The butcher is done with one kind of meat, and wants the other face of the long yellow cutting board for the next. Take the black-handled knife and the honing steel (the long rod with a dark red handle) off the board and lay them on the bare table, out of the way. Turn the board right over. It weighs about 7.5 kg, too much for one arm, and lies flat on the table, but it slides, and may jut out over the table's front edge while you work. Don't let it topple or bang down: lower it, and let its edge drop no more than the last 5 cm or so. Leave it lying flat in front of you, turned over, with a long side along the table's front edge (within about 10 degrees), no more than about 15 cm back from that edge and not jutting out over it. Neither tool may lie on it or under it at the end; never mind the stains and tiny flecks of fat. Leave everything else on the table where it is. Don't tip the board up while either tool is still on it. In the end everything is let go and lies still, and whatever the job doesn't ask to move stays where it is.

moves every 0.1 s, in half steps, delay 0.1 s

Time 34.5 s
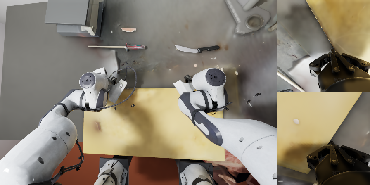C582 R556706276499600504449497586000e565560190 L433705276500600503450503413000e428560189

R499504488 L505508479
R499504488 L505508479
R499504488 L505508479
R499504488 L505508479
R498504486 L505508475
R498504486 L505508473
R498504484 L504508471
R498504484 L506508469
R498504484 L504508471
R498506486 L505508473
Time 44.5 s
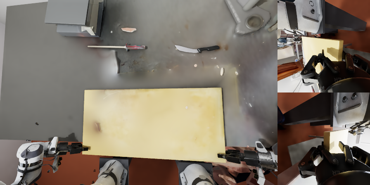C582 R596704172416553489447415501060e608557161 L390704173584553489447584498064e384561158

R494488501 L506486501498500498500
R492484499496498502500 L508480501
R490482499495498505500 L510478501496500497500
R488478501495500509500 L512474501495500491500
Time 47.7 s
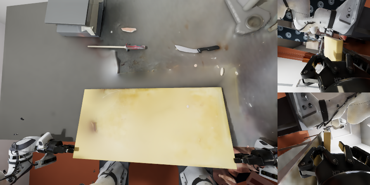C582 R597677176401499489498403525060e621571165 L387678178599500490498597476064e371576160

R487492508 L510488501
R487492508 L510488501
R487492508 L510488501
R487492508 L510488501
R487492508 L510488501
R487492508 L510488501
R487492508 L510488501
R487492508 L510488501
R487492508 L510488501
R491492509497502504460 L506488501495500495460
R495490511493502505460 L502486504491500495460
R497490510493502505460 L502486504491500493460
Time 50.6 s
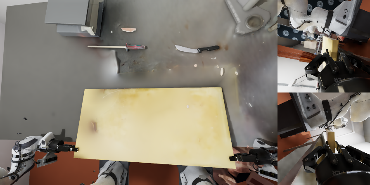C582 R598683175401501488496405530029e623574166 L386684177599502489495596472034e369579161

R499504508 L498494502
R499498508 L500488502
R499498508 L500486502
R499500508 L500488502
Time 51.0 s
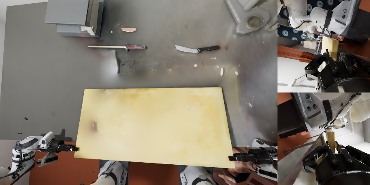C582 R598683175401500489497404529029e624575166 L386684177599502489495596472034e369580161

R499502508 L500492500
R499504506 L500492500
R499504506 L500492500
R499504506500500500470 L500492500500500498466
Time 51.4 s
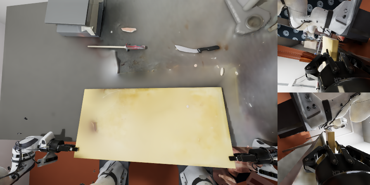C582 R598683175401500489497404529029e624575166 L386684177599501489496596472034e369580161

R497504506500500500470 L502492500500500498466
R497504506500500500473 L504492500500500498469
R497508504500502498475 L504494500500500498475
R497508504500502498475 L504494500500500498474
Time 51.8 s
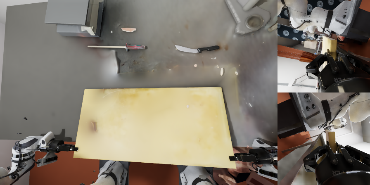C582 R599683175401499489497404529025e623574166 L385684177599502490495596472025e369580161

R497508504500502498475 L504494500500500498474
R497508504 L504494500
R497508504 L504494500
R497508504 L504494500
R497508504 L504494500
R484504504 L510490499498500498490
R482500504 L512486501
R485494506498502498490 L510478503496500497490
R489488507494500501490 L508474503494500497490
R493484511494500503490 L507470505493500495490
R496480513494500503490 L505466507493500495490
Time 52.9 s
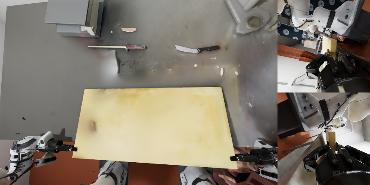C582 R599679176401499489497405532025e622572165 L385680178599501490496595469025e370578161

R496478513494502503490 L505464507493500495490
R496478513494502501490 L505464509493500495490
R496478515494502501490 L505464509494500497490
R494478515494502501490 L503462510494500497490
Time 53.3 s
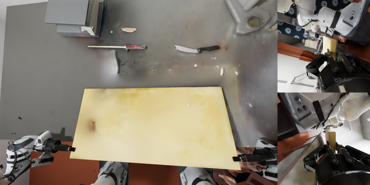C582 R599674178401498490498407536025e620570165 L385675180599499490497593464025e371576161

R494476515 L503462512493500495490
R492476515496502500490 L503462512493500495490
R492476515494502501490 L503462512493500495490
R492470517492502503490 L506456515491498495490e514482502
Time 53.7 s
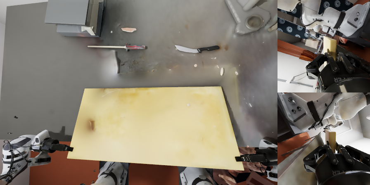C582 R598669180401498490498408540025e617567165 L385671182599497490498592461025e373574162

R492464519493502505490 L504450518489500495490
R496474515494502503490 L506460513494500497490
R496480513492502501490 L503466512491500495490
R498476516490502501490 L502462514491498495490
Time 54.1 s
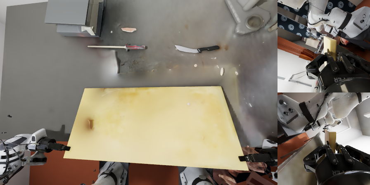C582 R598662184400495492500411545025e615564164 L385663185599496490499589455025e376571162

R498474516492500501490 L500462516492498497490
R498478514492500501490 L500464514492500497490
R498480512492500501490 L499466512492500497490
R495480511492500499490 L501466510492500497490
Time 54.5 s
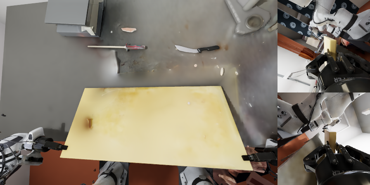C582 R598656187400495492501414550025e612562164 L385658189599495491499586449025e378569162

R497482508492500499490 L503468508492500499490
R499482504492500499490 L502468504492500497490
R502482500492500501490 L504468500492500497490
R503482496492500501490 L505468495492500497490
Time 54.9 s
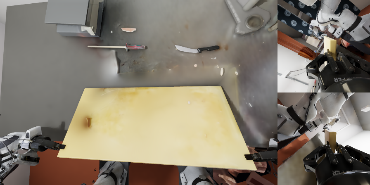C582 R598652189400495492500416555025e610560163 L385654190599495491499583445025e380567162

R503480494492500501490 L505468495492498497490
R501480492492500501490 L506468497492500497490
R501480490492500501490 L506470497494500497490
R501482490494500501490 L506470497494500497490
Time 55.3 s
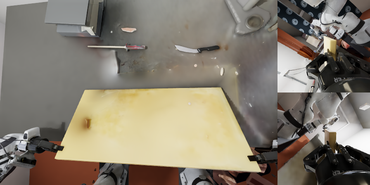C582 R599648189400495493500419559025e609559162 L386649190599495491499580441025e381565161

R501480490494500501490 L503470496494498497490
R501480490492500501490 L503470496492498497490
R501480490492500501490 L504470498492500497490
R501480492492500503490 L506470497492500497490e514486496
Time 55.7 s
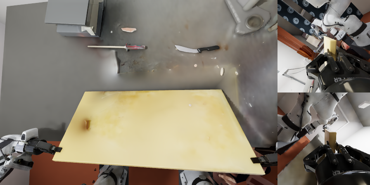C582 R599645189400495493500422562025e607557161 L386646189599494492499578437025e383563161

R503474492492498503490 L506464497492500497490
R503468494492500503490 L507458495486498500490e523478493
R505464491492500503490e489490491 L509456495488498499490
R502466488490498503490 L509456493489498495490e521480493
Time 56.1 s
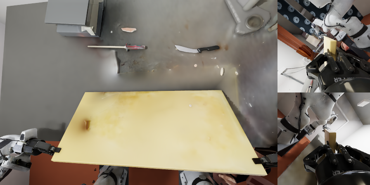C582 R599642189400495494500425566025e606556161 L386644190599493491499576435025e384562160

R503466490492498503490 L511454491488498499490e527476491
R503466492492498503490 L511454491488498501490
R503458494490500503490e487490490 L513446492482496502490e534468486
R505448495488500503490e482486488 L515438492488496501490e540462485
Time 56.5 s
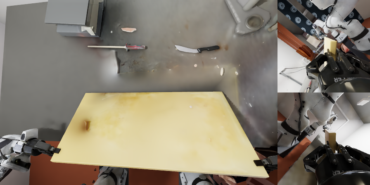C582 R600641188400494493500427569025e605555160 L387643189599492491500573431025e384562160

R505444493488500503490 L515436492488498501490
R501462492493500505490 L517446488484498502490e540464483
R503454492489500509490e493494493 L518448486489496507490
R503444494485500508490e489490489 L521440489484496502490e546460482
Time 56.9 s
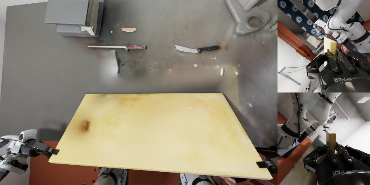C582 R600638187400496494499431572025e603554159 L387639189599489491501569427025e386560159

R505444493489500507490 L521440489489496505490
R502450488487498506490e486488488 L517452490489498493490e525480493
R507444489486500504490e484486486 L519438492483498492490e529478492
R509442489488500503490 L515438492489500495490
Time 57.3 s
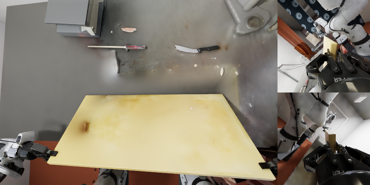C582 R600636188400494493499431572025e603554159 L388637188600494493499567426025e388558158

R509438489480500502490e480484482 L519434494485500494490e535474488
R511438491490500501490 L521432491490498497490e541468487
R510444487486500502490e482486484 L519436490487498496490e538472485
R509440491492502501490 L521432489486500498490e542466483
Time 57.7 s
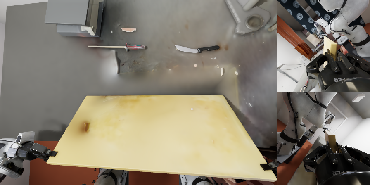C582 R601632187400495494499437578025e603553158 L389634189599490493501565424025e388558158

R507458491495500507490e493494491 L518444486486498504490e546464482
R507460491495500509490 L516448486491496505490e546464480
R507466493497498506490e496496497 L516458486493496507490
R505466493497498506490 L517458488491494507490e542466483
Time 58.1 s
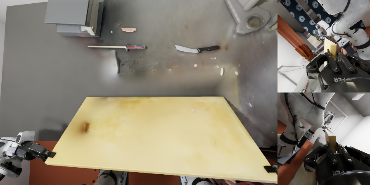C582 R601631187400494495500438578025e601552157 L389633188599488491501562422025e389557158

R500500500500500500490 L500500500500500500490
R500500500500500500490 L500500500500500500490
R500506502 L498508502
R498506502 L499506504
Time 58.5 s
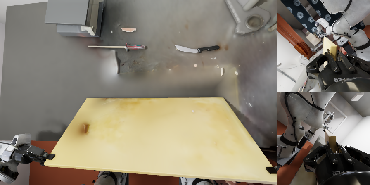C582 R601630187400493494500439579025e601552157 L389631187600495494498562422025e392555156

R498506502 L499506504
R498506502 L499506504
R498506502 L499506504
R498506502 L499506504
R498506502 L499506504
R498506502 L499506504
R498506502 L499506504
R498506502 L499506504
R498506502 L499506504
R499502506 L499502508
R499496508498502500490 L499498512496500500490
R500488514496502499490 L498492518494500501490
R500482518494500499490 L499488524492498501490
